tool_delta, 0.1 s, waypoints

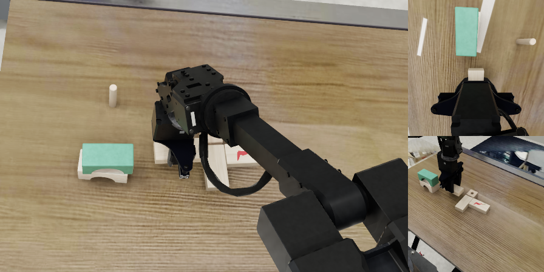R 72 668 292, 0 100 1, -11 -1 99, 27. Camera 710, 14 90 42, 99 -15 0

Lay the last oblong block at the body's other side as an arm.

R498500504501500501493
